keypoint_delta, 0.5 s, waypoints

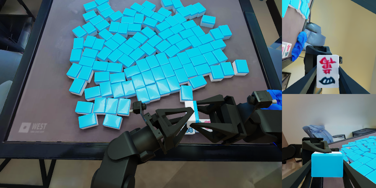R 120 343 87, -98 -17 12, 7 26 96, 50. L 106 343 84, 87 -11 48, -26 -93 26, 35. Camera 485, -1 93 37, 100 1 0

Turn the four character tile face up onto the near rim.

R500499501498493471502508529 L500500500501506498497490504
